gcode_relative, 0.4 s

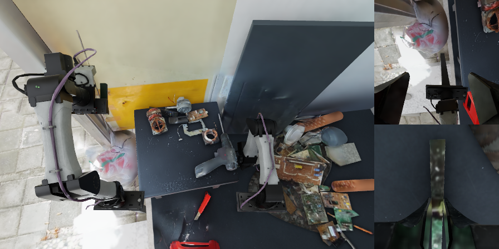R 257 -347 44, 18 -45 -88, -97 -24 -8, 17. L 269 358 654, 46 2 -89, 2 -100 -1, 87. Camera -92 32 1255, 46 -1 -89, 1 -100 2

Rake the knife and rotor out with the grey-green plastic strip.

T1 G91 G1 X16.5 Y19.9 Z-2.2 A0.8 B-1.1 C11.1 S0.0
